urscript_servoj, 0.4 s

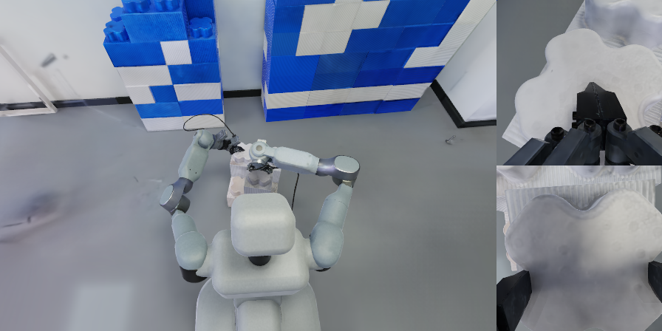R joints 26 62 -61 97 164 -8 86, 498 -57 404, 20 -6 -98, -22 -98 1, 87. L joints 3 -68 19 -49 -9 19 66, 681 20 355, 20 -69 -70, -97 -23 -5, 0. Camera -178 48 1620, 51 -3 -86, -6 -100 0
servoj([0.4451, 1.0837, -1.0700, 1.6934, 2.8613, -0.1418, 1.5081]) # right
rq_move(37) # right
servoj([0.0481, -1.1906, 0.3300, -0.8588, -0.1599, 0.3321, 1.1492]) # left
rq_move(255) # left

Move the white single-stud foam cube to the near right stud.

servoj([0.4722, 1.0143, -1.1176, 1.7439, 2.8717, -0.1540, 1.4673]) # right
rq_move(53) # right
servoj([0.0528, -1.1903, 0.3384, -0.8531, -0.1539, 0.3390, 1.1501]) # left
